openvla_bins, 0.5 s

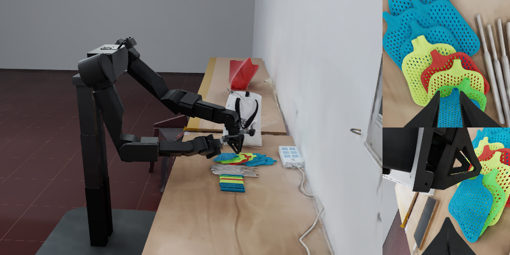R 133 97 1907, 55 10 83, 29 91 -30, 0. L 231 114 1928, 23 94 24, -43 32 -84, 26. Camera 821, 0 -94 -34

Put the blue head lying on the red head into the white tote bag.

128 128 128 128 128 128 0 129 138 130 127 127 128 58
